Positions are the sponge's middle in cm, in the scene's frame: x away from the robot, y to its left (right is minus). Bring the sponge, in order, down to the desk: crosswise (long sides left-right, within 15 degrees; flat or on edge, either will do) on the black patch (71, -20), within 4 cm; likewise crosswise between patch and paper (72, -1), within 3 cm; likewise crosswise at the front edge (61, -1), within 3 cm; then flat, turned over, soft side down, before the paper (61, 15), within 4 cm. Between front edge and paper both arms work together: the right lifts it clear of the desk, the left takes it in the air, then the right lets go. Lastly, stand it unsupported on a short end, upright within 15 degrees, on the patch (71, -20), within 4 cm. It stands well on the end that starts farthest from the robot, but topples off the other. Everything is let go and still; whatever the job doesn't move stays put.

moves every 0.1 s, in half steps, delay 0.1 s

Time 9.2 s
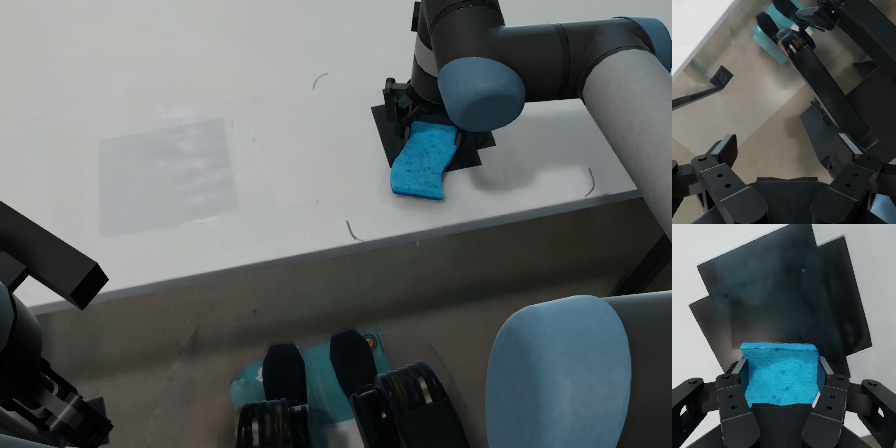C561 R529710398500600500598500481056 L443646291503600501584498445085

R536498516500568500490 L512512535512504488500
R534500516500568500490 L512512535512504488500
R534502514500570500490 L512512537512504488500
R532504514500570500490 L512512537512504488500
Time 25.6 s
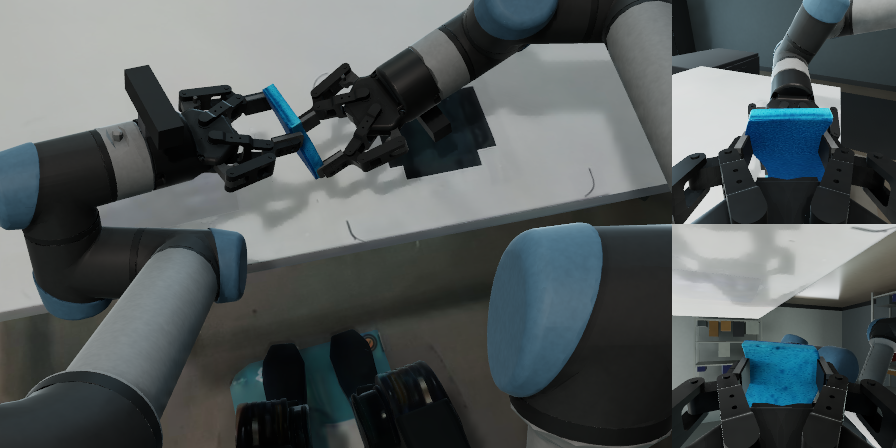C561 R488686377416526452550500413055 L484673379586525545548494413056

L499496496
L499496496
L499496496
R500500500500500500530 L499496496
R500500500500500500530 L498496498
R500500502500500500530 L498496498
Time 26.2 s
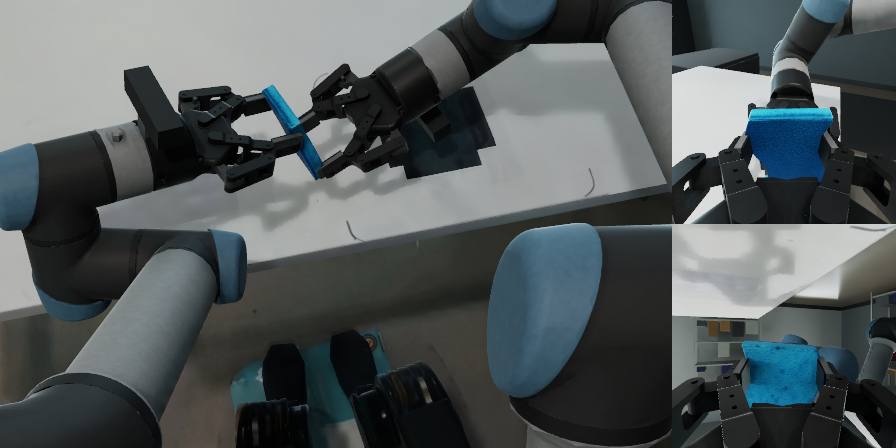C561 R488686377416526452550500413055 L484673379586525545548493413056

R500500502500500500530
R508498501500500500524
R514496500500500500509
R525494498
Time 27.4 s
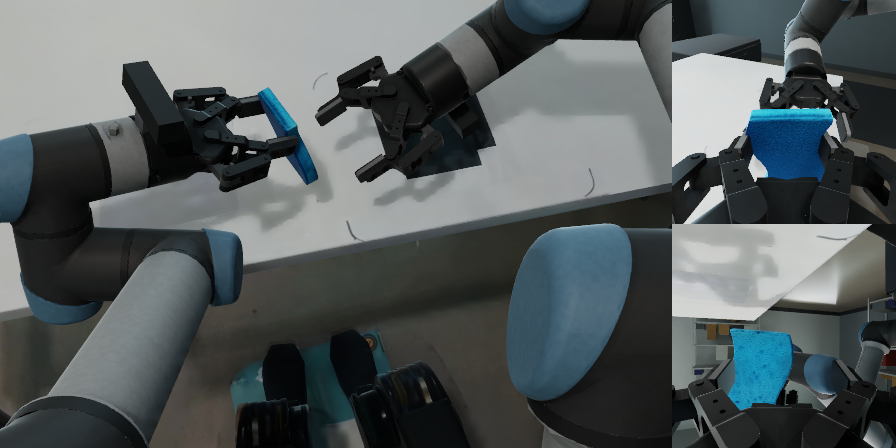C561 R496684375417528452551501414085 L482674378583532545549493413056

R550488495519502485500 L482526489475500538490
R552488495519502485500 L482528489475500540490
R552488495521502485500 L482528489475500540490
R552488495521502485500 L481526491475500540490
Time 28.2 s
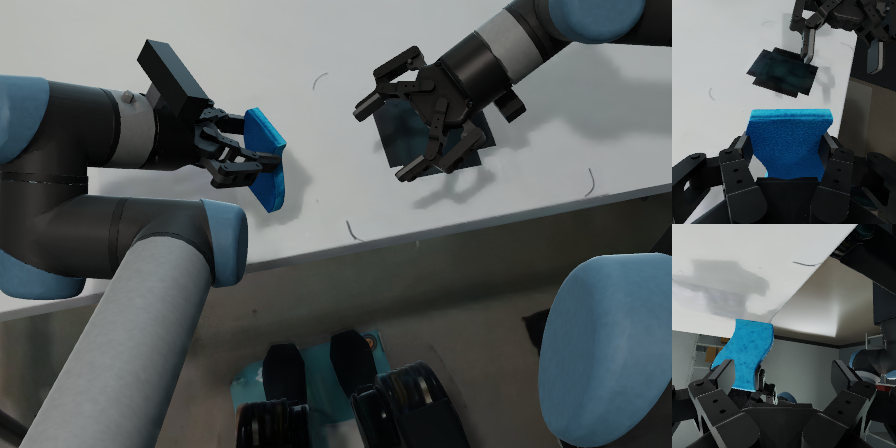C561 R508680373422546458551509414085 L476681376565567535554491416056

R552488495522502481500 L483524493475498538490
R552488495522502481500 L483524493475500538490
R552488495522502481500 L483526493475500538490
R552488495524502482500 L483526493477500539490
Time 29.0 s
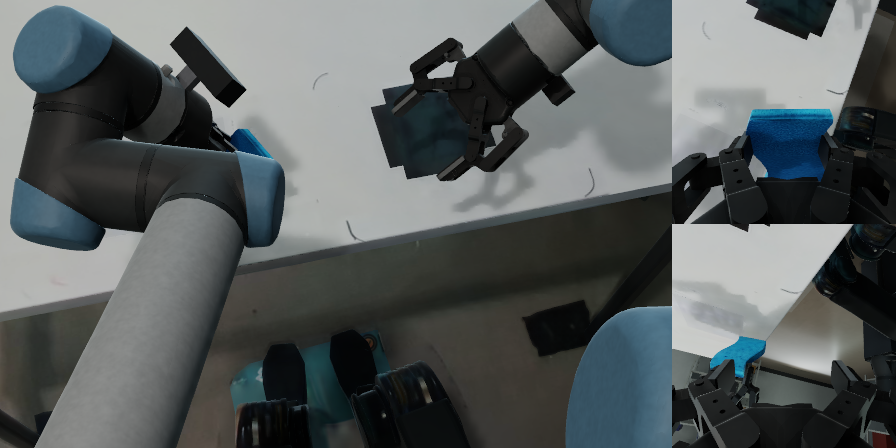C561 R520677372430564469552517416085 L470687373540590519558492419056

R552488493524500482500 L485530495477498537490
R552490495524500482500 L485532495478500535490
R552490495524502482500 L485532495478500535490
R552488495524502482500 L485534495478500535490
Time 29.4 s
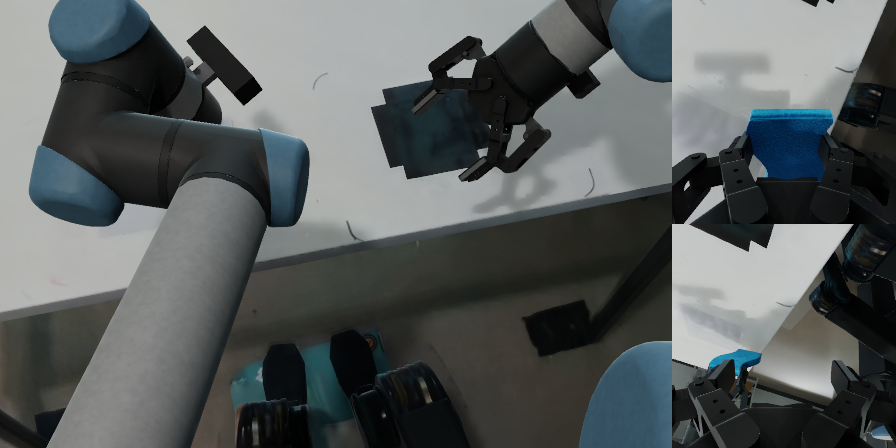C561 R525676371435572476554521418085 L468690372525596511559493420056

R552488495524502482500 L485534495478498535490
R552488495522502481500 L485534495478498535490
R552488495522502481500 L484534497478498533490
R552488495522502481500 L486534498478498533490
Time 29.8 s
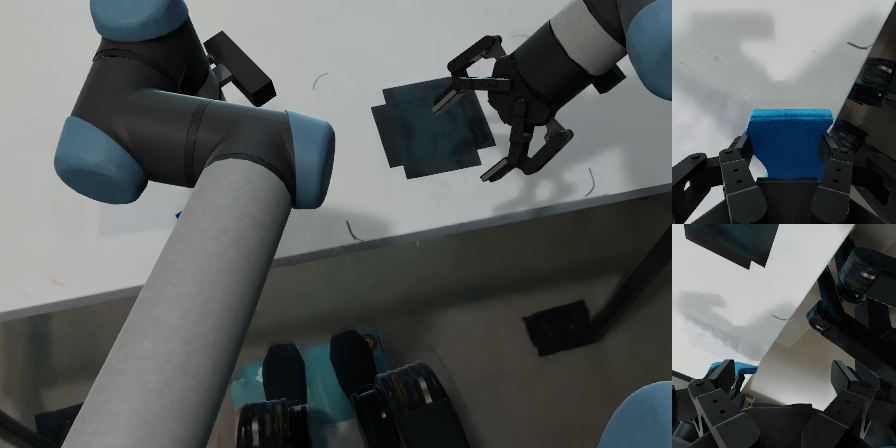C561 R531674370440578483555525420085 L465694371512599502561494421056

R552488495524502482500 L486534498478498533490
R552488495524502482500 L487534496480498531490
R552488495524500482500 L487534496480498531490
R552488495524500482500 L487532496480500531490
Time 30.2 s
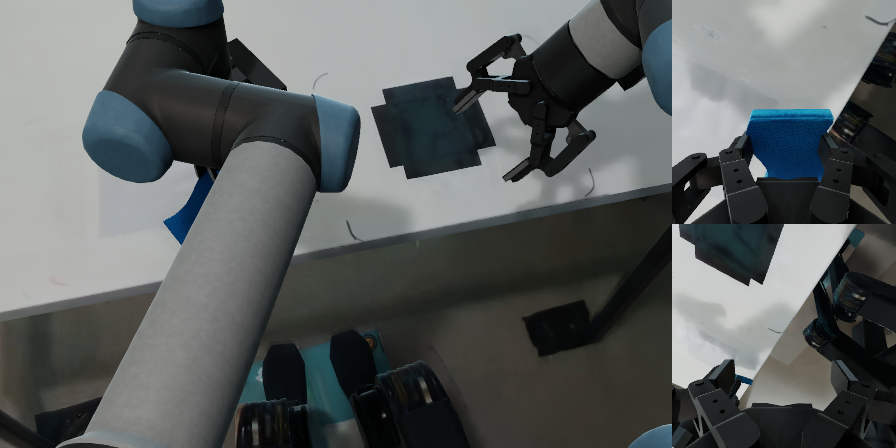C561 R537673369446584491556528422085 L462697370498600493562495422056

R552488495524500482500 L487532496480500531490
R552488493524500482500 L486534498481500529490
R552488493524502482500 L486534498481498529490
R550488495524502482500 L486534498483498527490
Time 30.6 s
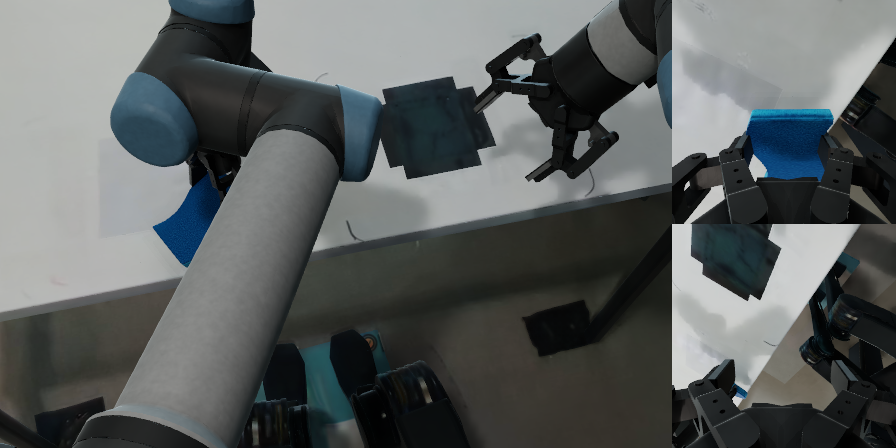C561 R542671369452588498559531425085 L460700369487598486563497422056

R548488494521502483500 L488532498483498525490
R539490497519502487500 L492528499486500522490
R537492496517500487500 L494526499489500518490
R535492496514500488500 L496526499489500516490
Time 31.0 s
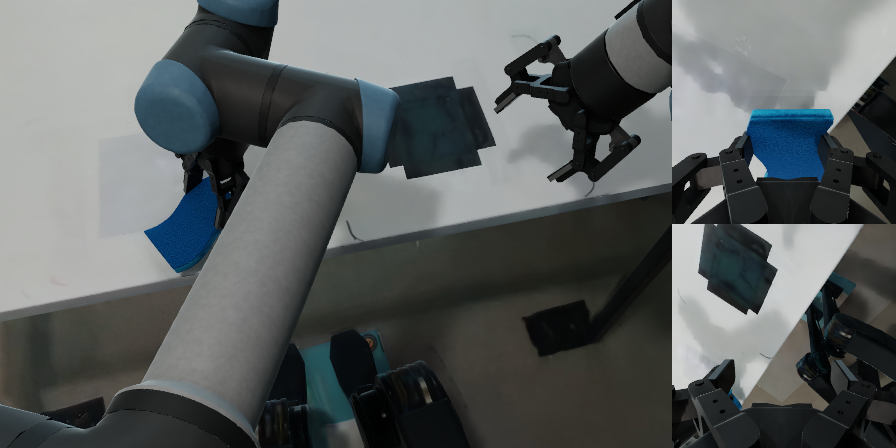C561 R548670368459591508561534428085 L458703368476595478564498423056

R533492496514500488500 L496524499491500517490
R527494497512500490500 L498522502492500513490
R525494498512502492500 L500520502494500511490
R525496498510502492500 L502520502494500509490
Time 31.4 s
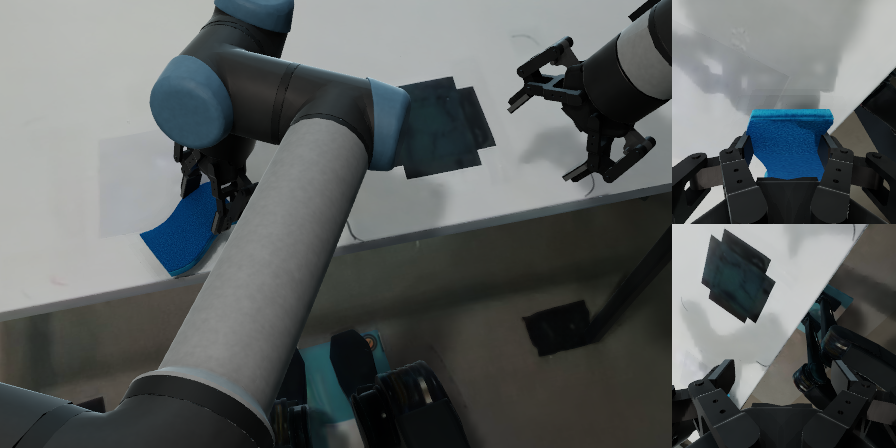C561 R551669367463592513562535430085 L457705367470592474564499423055

R525496498510502492500 L502520502497500508490
R525496498510500492500 L502520502497500506490
R523496498509500494500 L504520503497500506490
R520496500509500494500 L504518503
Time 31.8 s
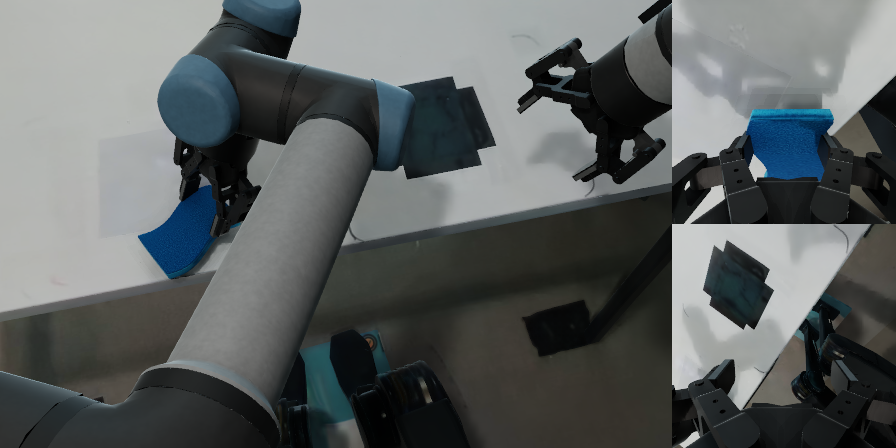C561 R554668367466593517563536431085 L456707367468590472564500423055

R518496499507500495500 L506518503
R518498499507500495500 L505518505
R516498499507500495500 L505518505
R516498499507502495500 L505518505
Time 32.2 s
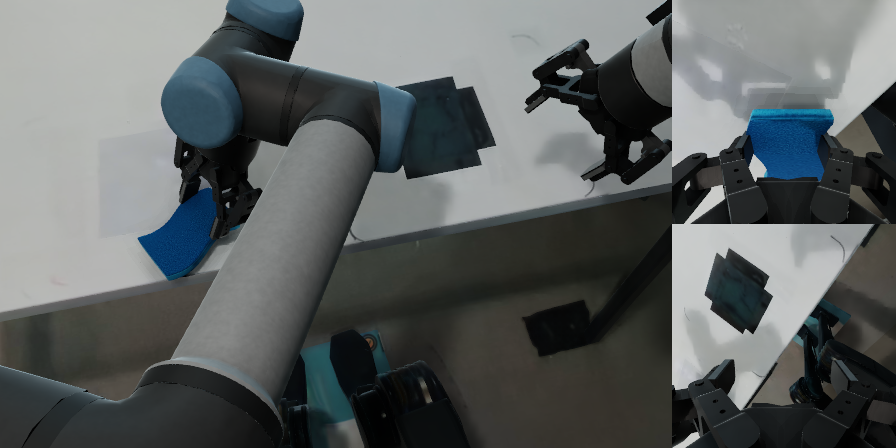C561 R555667367468593519564536432085 L456708367467590472564500423055

R514498499505502495500 L507516505
R514498499505502495500 L506516503
R512498500505500497500 L506516503
R512498500 L506516503
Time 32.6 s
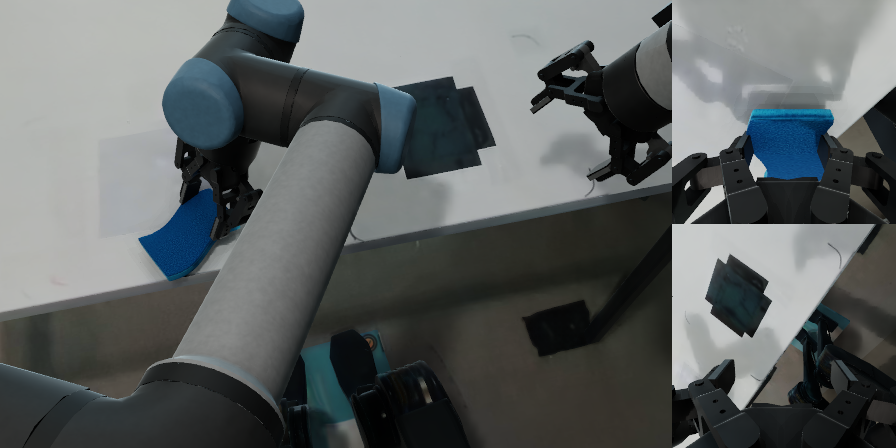C561 R557667367470593522565537433085 L456708367467590471564500423055

R512500500505500497500 L506516503
R512500500 L506518503
R512500500505502497500 L506518503
R512500500 L506518503
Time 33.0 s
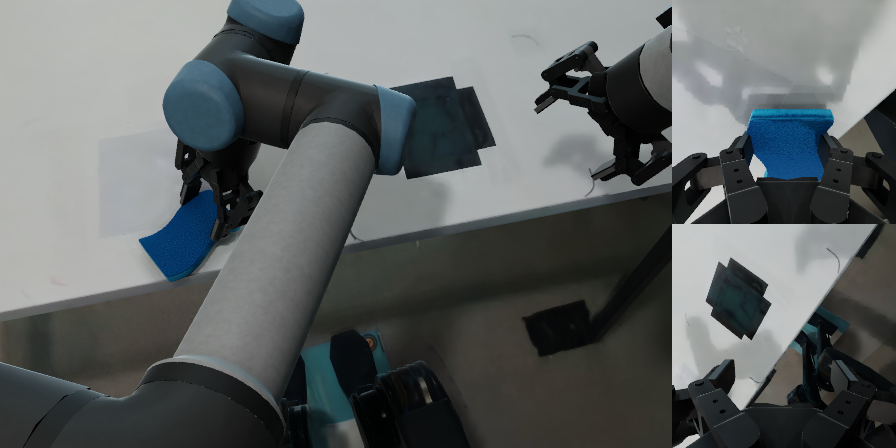C561 R558667366471593523565537434085 L456709367467590472564500423055

R512498500505502497500 L506518503
R510498500 L506518503
R510498500505500497500 L506518503
R510500500 L506516503
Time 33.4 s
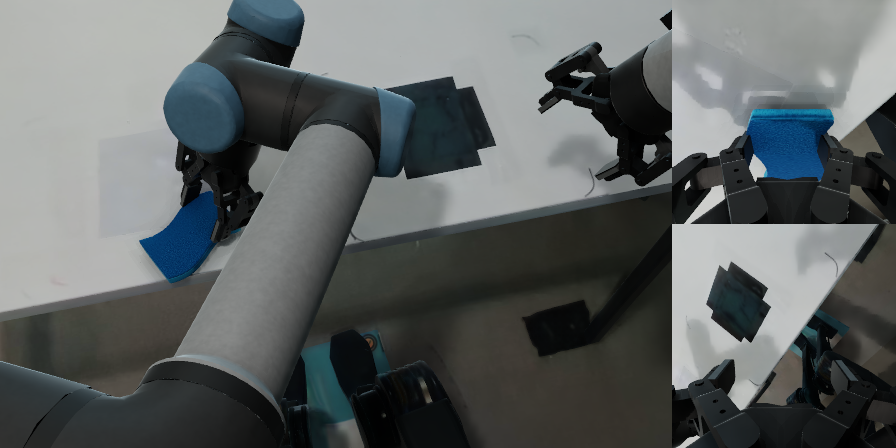C561 R559666366472593525565537434085 L456710367467590472564500423055

R508500499 L506514503
R506500499 L506512503
R506502499 L506512503
R504502501 L506510503
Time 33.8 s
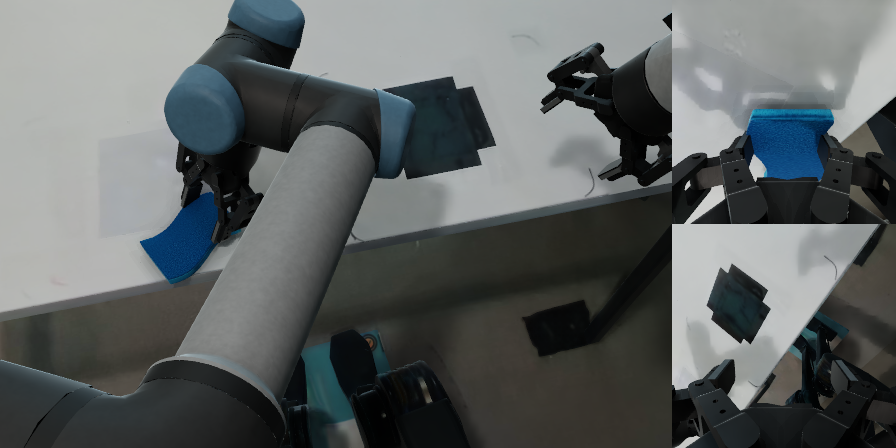C561 R560666366473593526566538435085 L456711367466590471564500423055

R504502501 L506508503
L504506501
hold
hold
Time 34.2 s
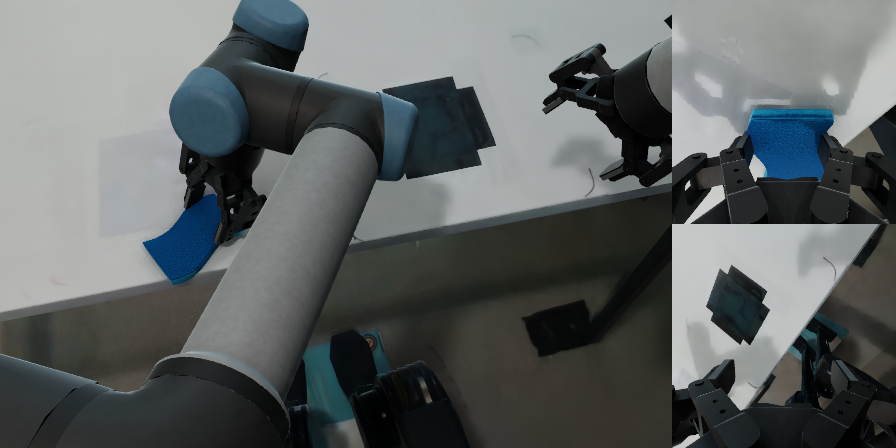C561 R560666366473593526566538435085 L456712368466590471564500423055

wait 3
L519478509505498495490
L540460517510498490490
L564442530522496478490
L582426539532496469490
L590422544540494460490
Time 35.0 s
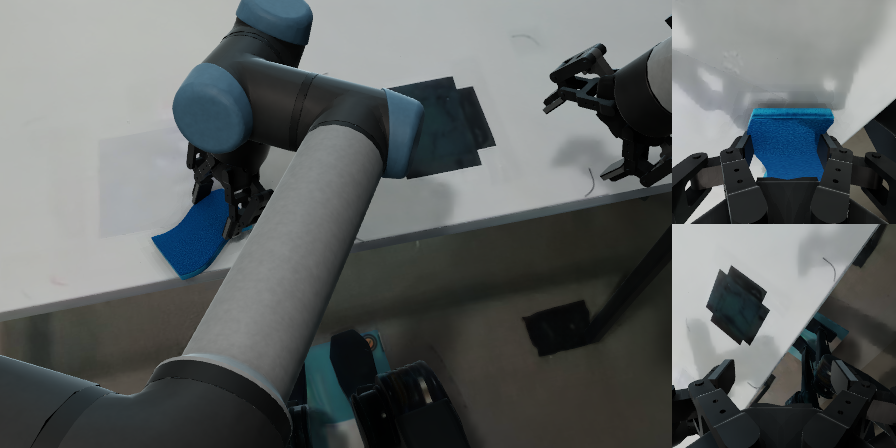C561 R560666366473593526566538435085 L460710369470592474565500424055

L592422545545494455490
L592426543547492453490
L590428542549492452490
L588430542549492452490
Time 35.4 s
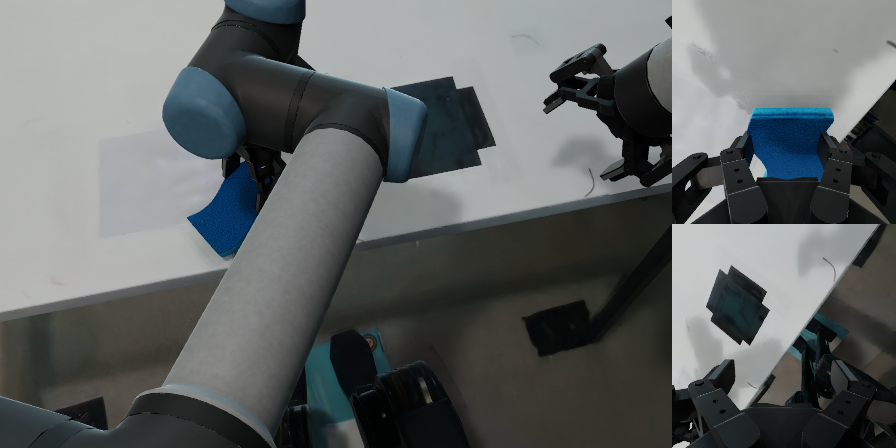C561 R560666366473593526566538435085 L470703374484598488567501426055

L588430542549492452490
L586430540549492452490
L586428540549492452490
L586428540550494450490
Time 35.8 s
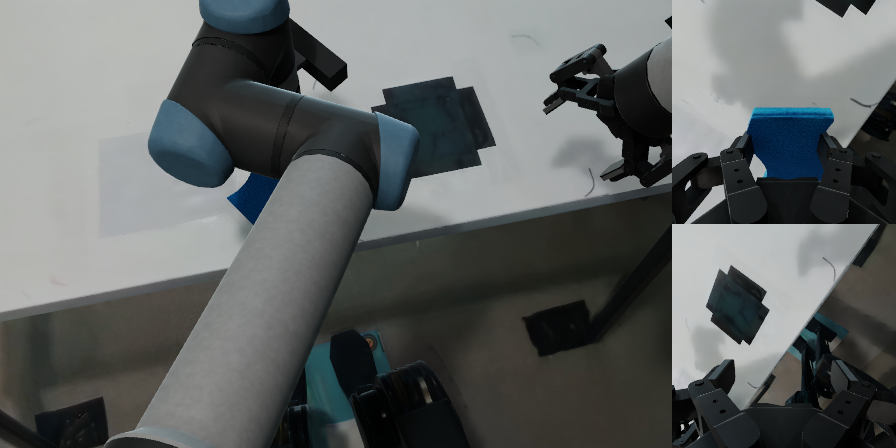C561 R560666366473593526566538435085 L481696379504600508570503428055

L586428540550494450490
L587428538550494450490
L587428538549492452490
L585426537549492452490
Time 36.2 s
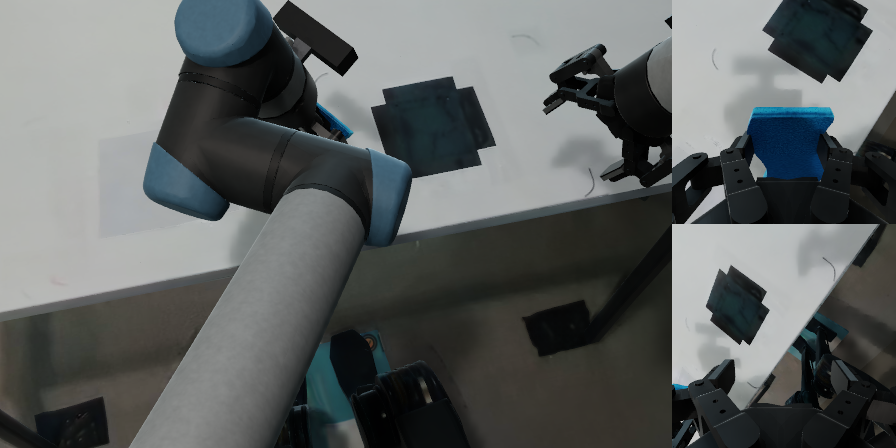C561 R560666366473593526566538435085 L492688385526592530573502431055

L585426537549492452490
L585426537549492452490
L585426537549492452490
L576438532544494457490
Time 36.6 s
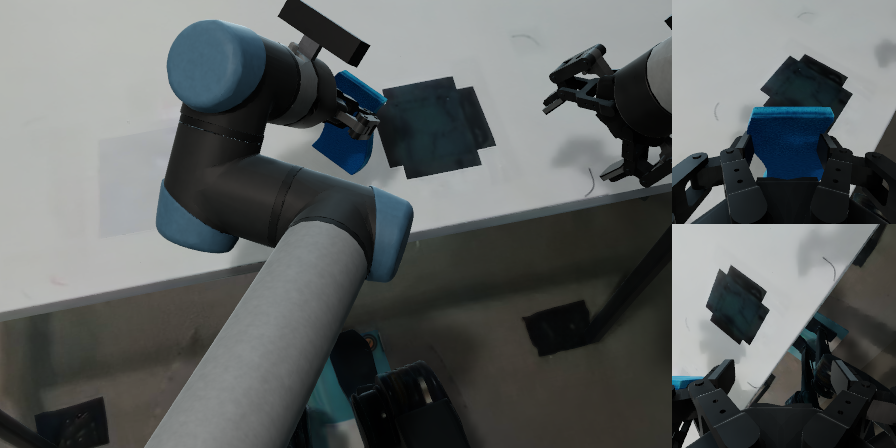C561 R560667366473593526566538435085 L503680390541577549576501435055

L564448528537496462490
L555460522530496469490
L547466519527496472490
L544472518525496476490
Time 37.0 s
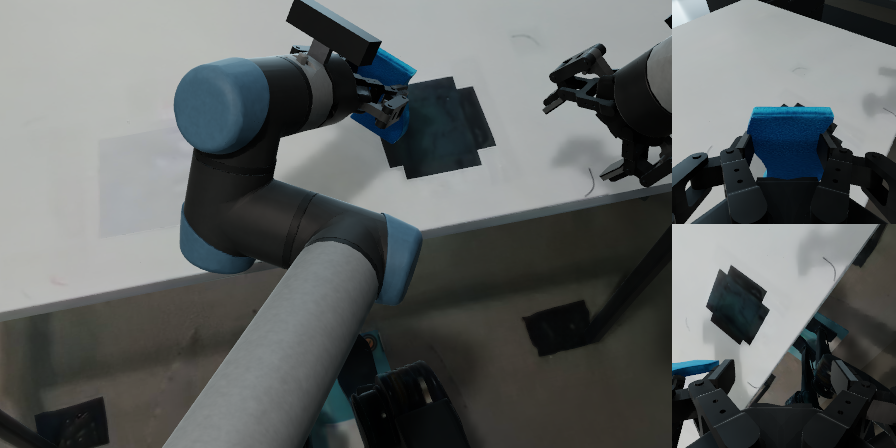C561 R560666366473593526566538435085 L511673394551560561577499436055

L544476518522496478490
L543480520522496478490
L543484520520498479490
L543492520520498481490
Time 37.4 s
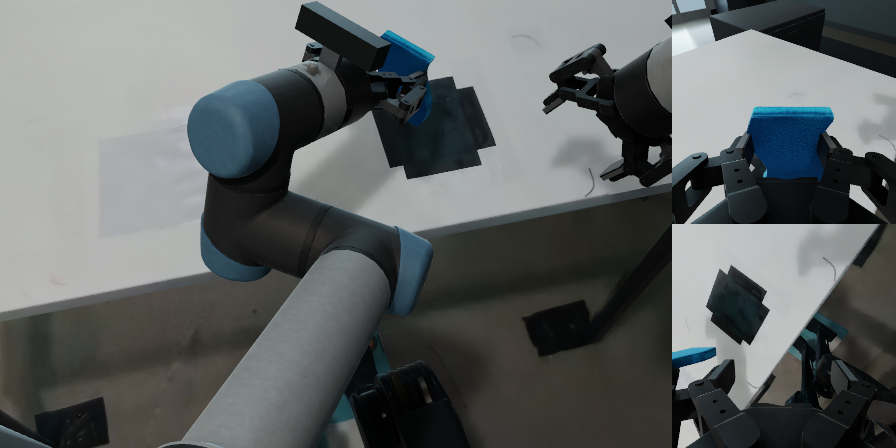C561 R560666366473593526566538435085 L516670396555549568578498437055

L543498520518498481490
L537510519515498486490
L534520516510498490490
L528528515507498493490
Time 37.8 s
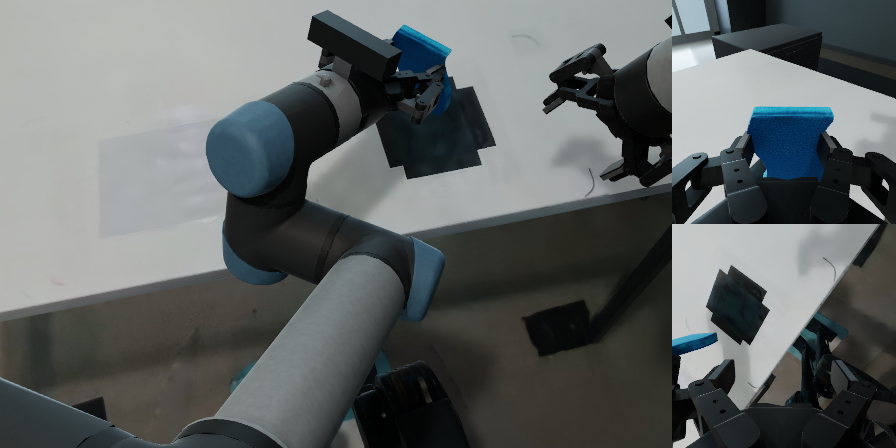C561 R560666366473593526566538435085 L521670398558539571578496438055

L524534512
L522536512
L522538512
L522540512
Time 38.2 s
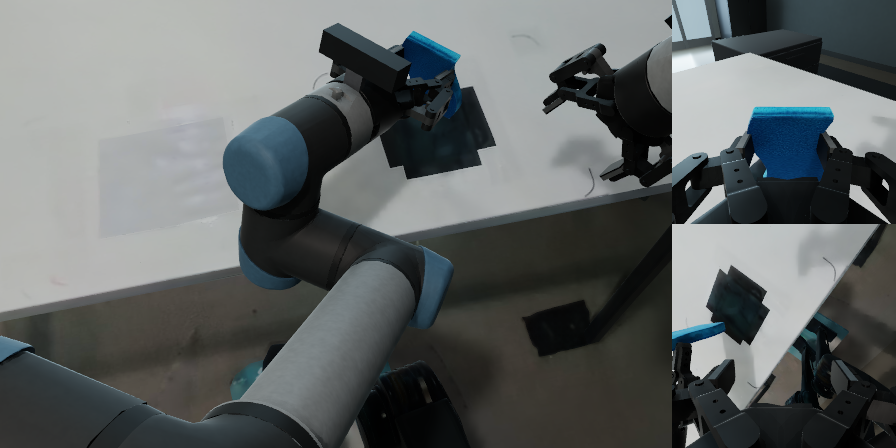C561 R560666366473593526566538435085 L524674399559537572579496438055

L522540512
L522540512
L522540512
L520538512
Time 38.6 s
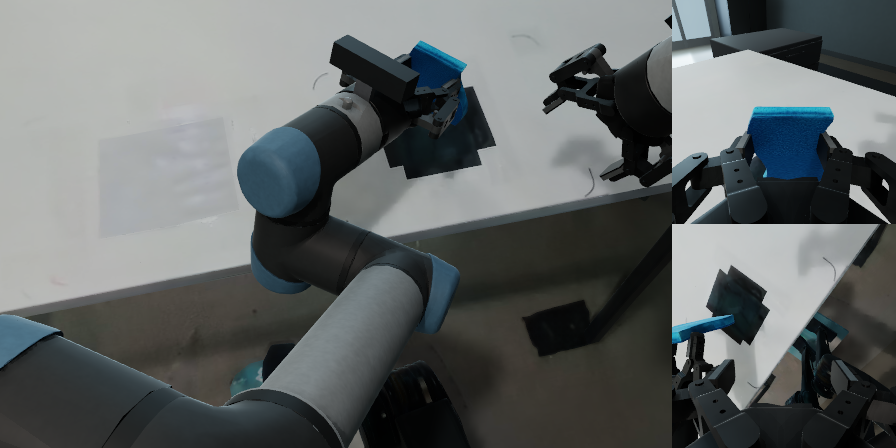C561 R560666366473593526566538435085 L527680400559536572579496438055

L520536512
L516528511
L514526511
L515524509
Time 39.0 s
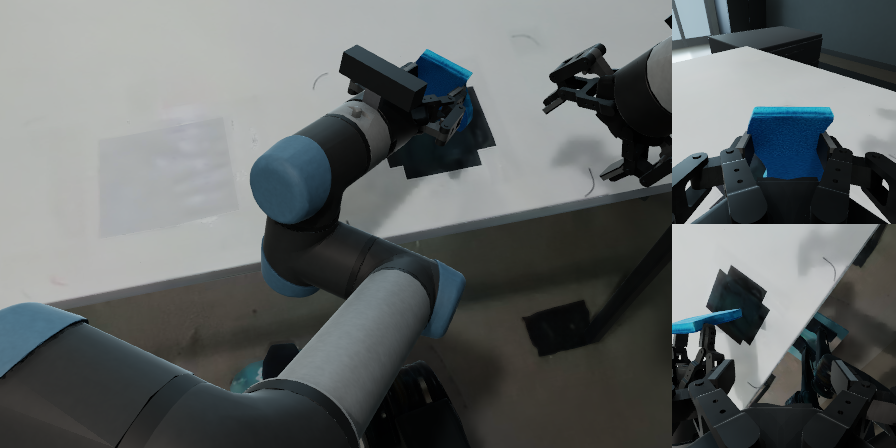C561 R560666366473593526566538435085 L529684401559536572579496438055

L513524508
L513524508
L511522508
L509520508
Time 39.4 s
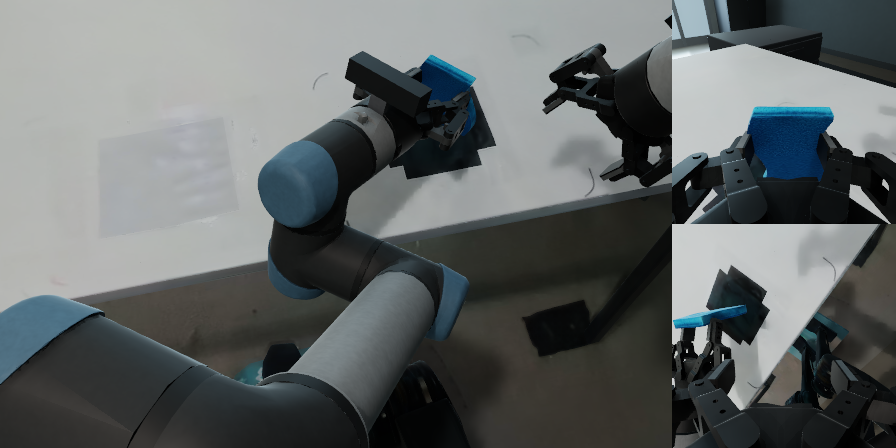C561 R560666366473593526566538435085 L531688402559536572579496438055

L509518508
L507514505
L505512505
L503512505
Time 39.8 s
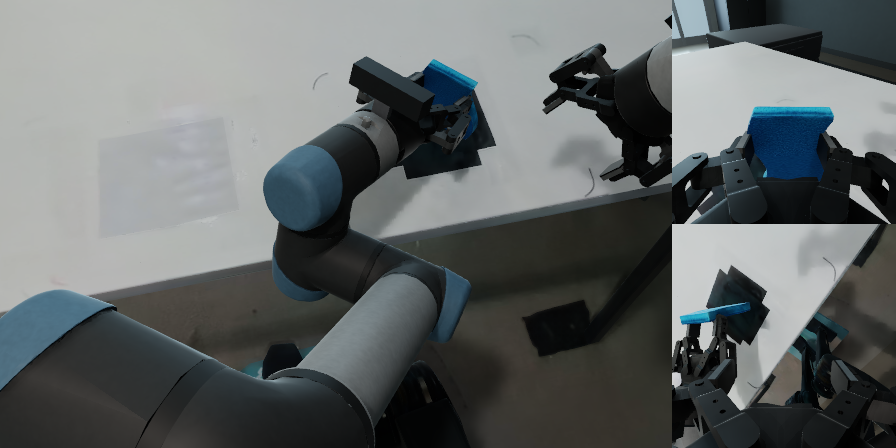C561 R560666366473593526566538435085 L532690403559536572579496438055

L501512504
L502510502
L502510502
L502508502
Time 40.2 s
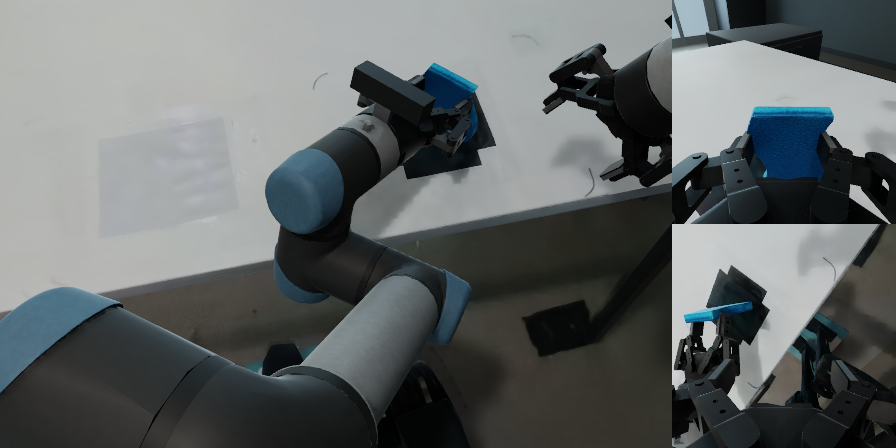C561 R560666366473593526566538435085 L532692403559536572579496438055

L502508502
L500508502
L500506502
L500506502
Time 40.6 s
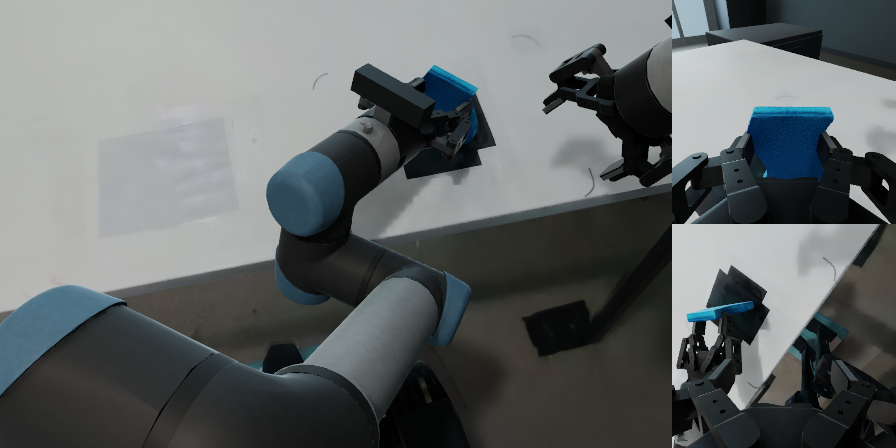C561 R560666366473593526566538435085 L532693403559536572579496438055

L500506502
L500508502
L500508502
L500508502
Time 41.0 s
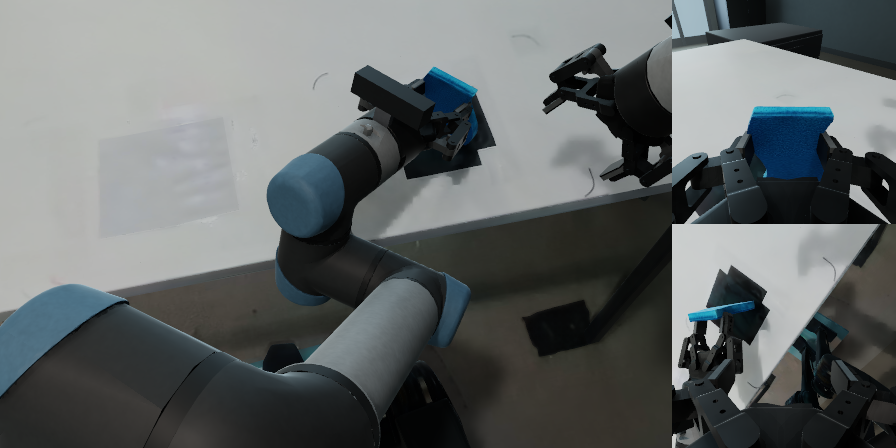C561 R560666366473593526566538435085 L532694403559536572579496438055

L500508502
L500508502
L500508502
L500506502
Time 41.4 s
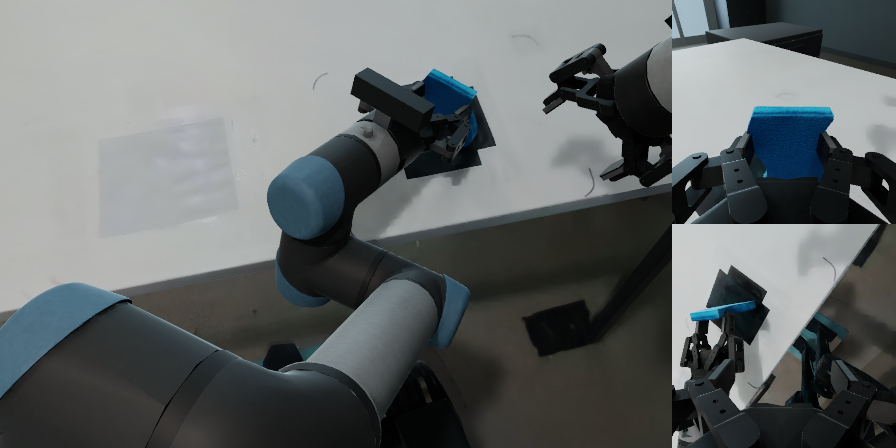C561 R560666366473593526566538435085 L532695403559536572579496438055

L500504502
hold
hold
hold
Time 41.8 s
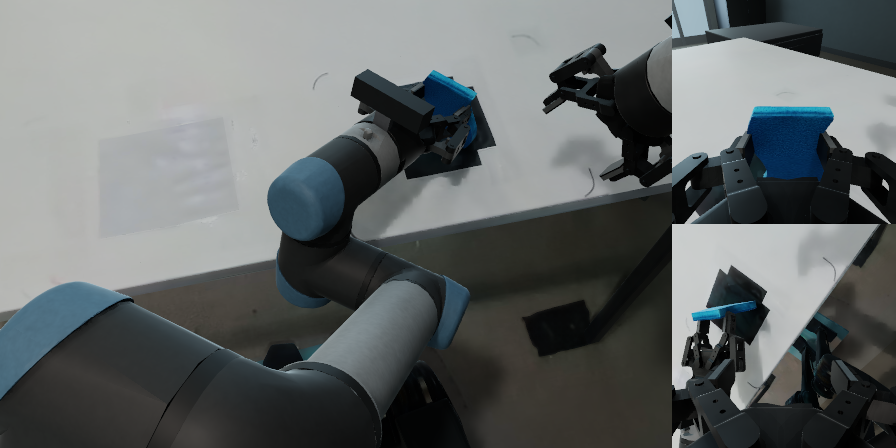C561 R560666366473593526566538435085 L532696403559536572579496438055

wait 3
L500498500500500500530
L500498500500500502530
L500500500500500500530
L500500500500500500530
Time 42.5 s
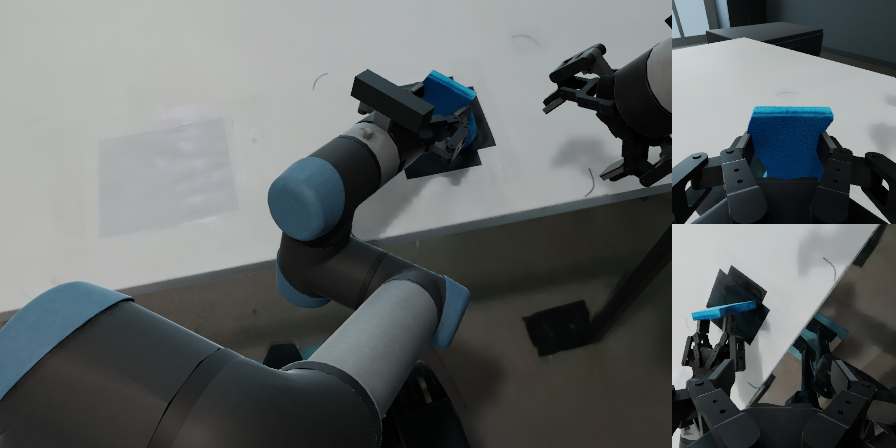C561 R560666366473593526566538435085 L532696403559536573579496438055

L500498500500500500526
L500498500500500500511
L495492493
L490488488
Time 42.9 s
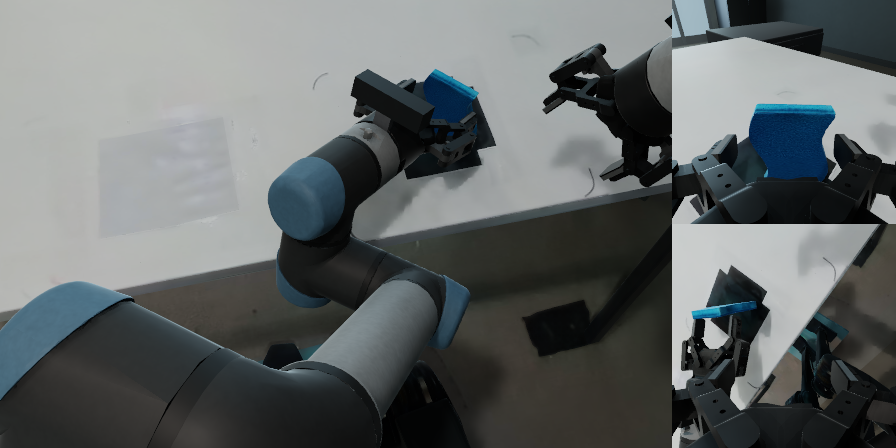C561 R560666366473593526566538435085 L532696403558536573579496438084

L479472472
L465458457
L455444445
L444436435
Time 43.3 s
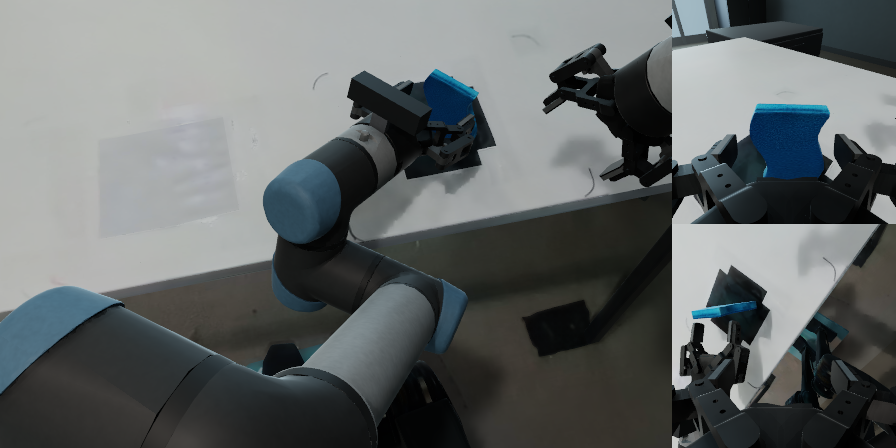C561 R560666366473593526566538435085 L531694400558537572579496438085

L439430430
L438428428
L442436435
L449444444
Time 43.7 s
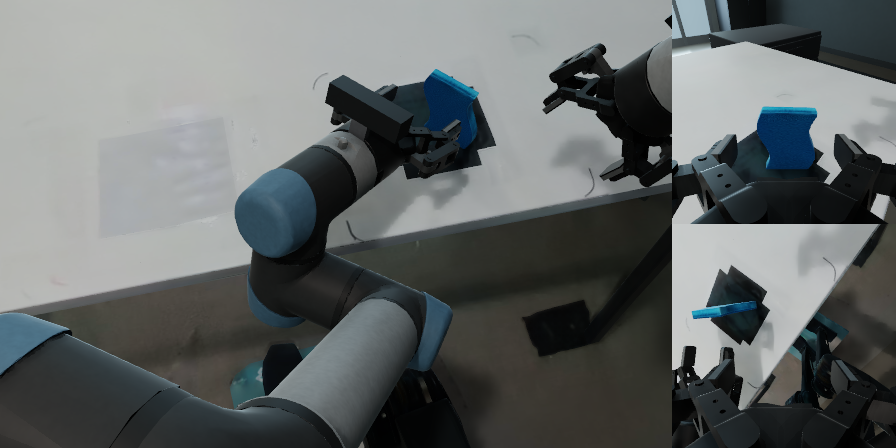C561 R560666366473593526566538435085 L525686393558537572579496438085

L462460461
L474474475
L482486485
L489492492
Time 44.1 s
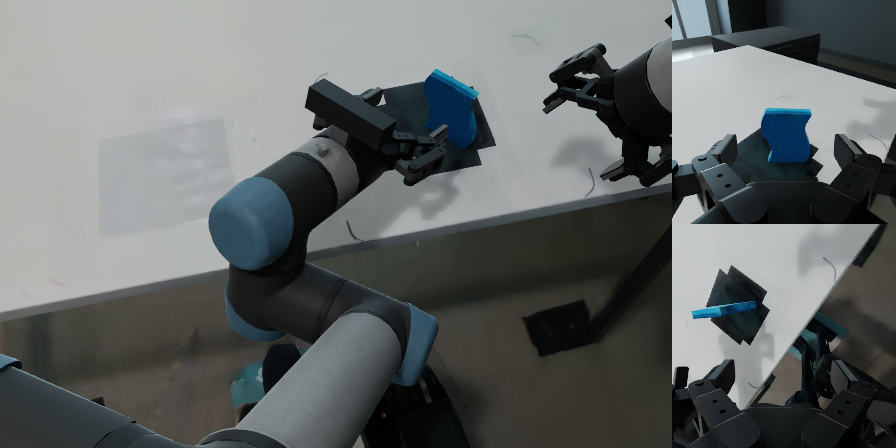C561 R560666366473593526566538435085 L520681387559536572579496438085

L492496497
L496498499
hold
hold
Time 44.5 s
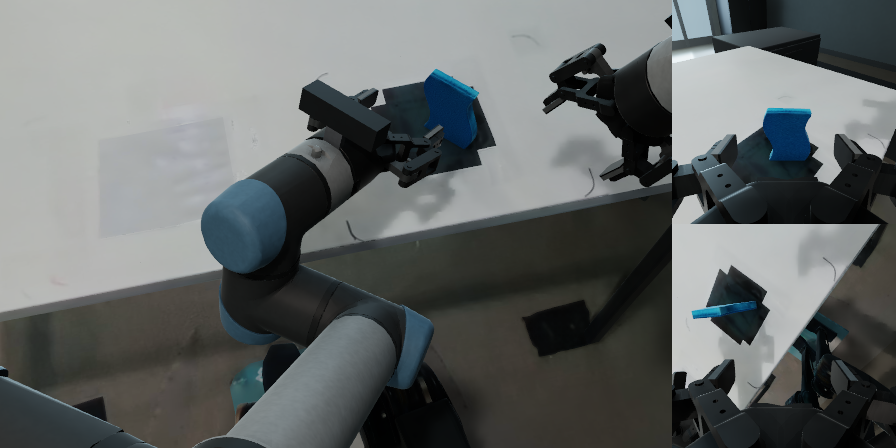C561 R560666366473593526566538435085 L519680386558536573579496438085

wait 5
L502504500
L502504500
hold
hold
hold
hold
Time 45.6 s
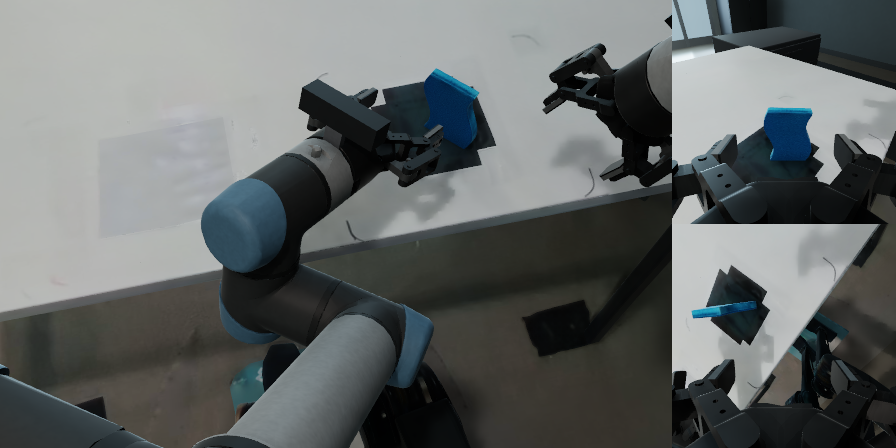C561 R560666366473593526566538435085 L519680387558536573579496439085

hold
hold
hold
hold
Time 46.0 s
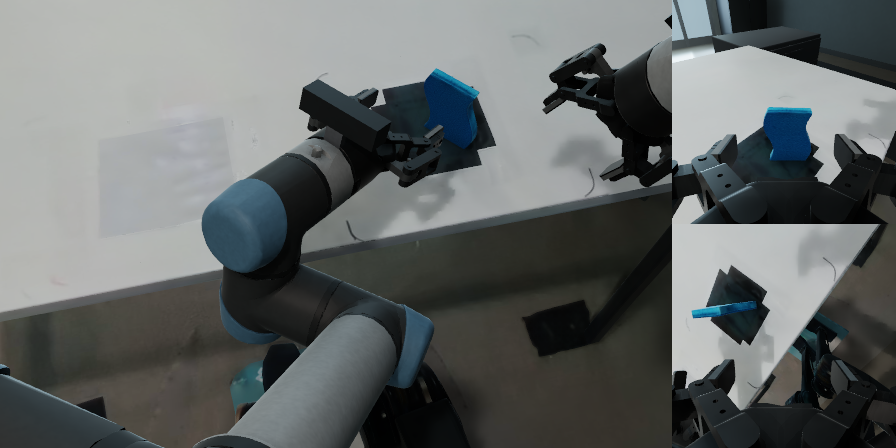C561 R560666366473593526566538435085 L519680387558536573579496438085

hold
hold
hold
hold
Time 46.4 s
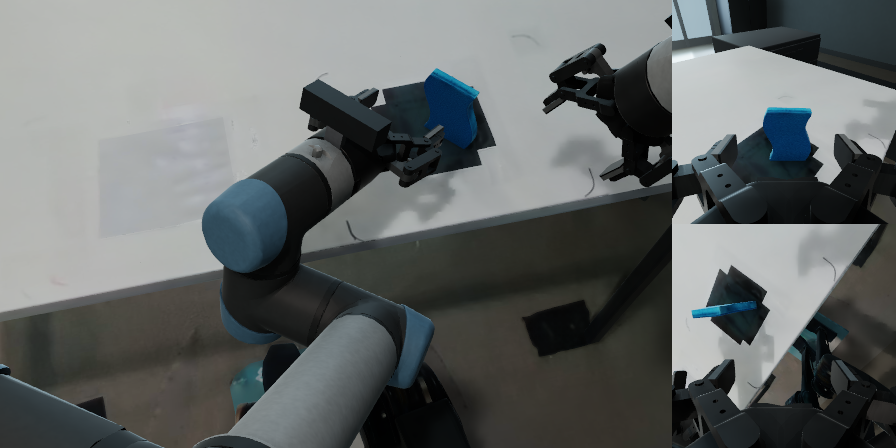C561 R560666366473593526566538435085 L519680387558536573579496438085

hold
hold
hold
hold
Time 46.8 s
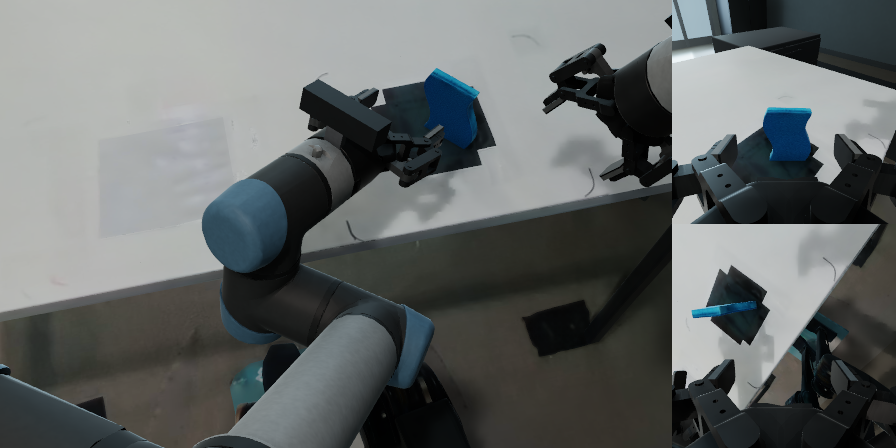C561 R560666366473593526566538435085 L519680387558536573579496438085

done
